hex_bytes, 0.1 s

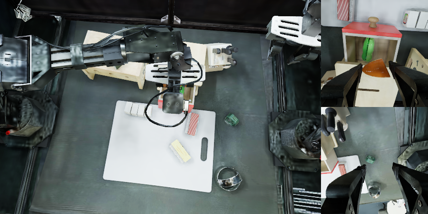R 308 479 253, 0 100 -1, 97 -1 -24, 41. L 47 583 221, 6 100 -3, -100 6 4, 43. Camera 728, 0 97 25, 100 0 0

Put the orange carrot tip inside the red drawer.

8008008008008008005177F87E38177E07E88365E7
